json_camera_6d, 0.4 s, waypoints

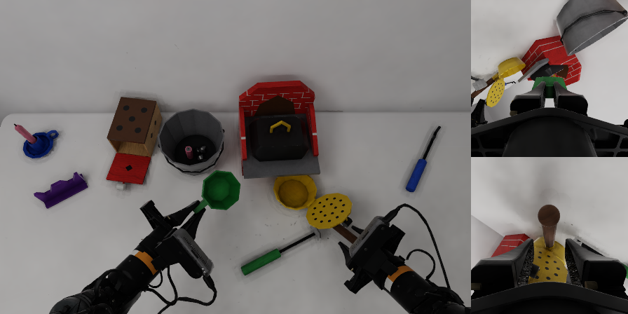R 236 167 710, -29 -30 91, -60 79 7, 35. L -75 101 667, 55 -54 63, -59 -79 -16, 11. Camera 776, 0 -44 -90
{"right": {"position": [0.236, 0.167, 0.710], "rotation": [0.743, 0.526, 0.413, -0.604, 0.794, 0.074], "gripper": 0.035}, "left": {"position": [-0.075, 0.101, 0.667], "rotation": [-0.590, 0.286, 0.755, -0.593, -0.788, -0.165], "gripper": 0.011}}

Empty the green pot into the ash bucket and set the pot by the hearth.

{"right": {"position": [0.236, 0.167, 0.710], "rotation": [0.743, 0.527, 0.413, -0.604, 0.793, 0.075], "gripper": 0.036}, "left": {"position": [-0.026, 0.138, 0.708], "rotation": [-0.412, 0.588, 0.696, -0.731, -0.669, 0.134], "gripper": 0.000}}
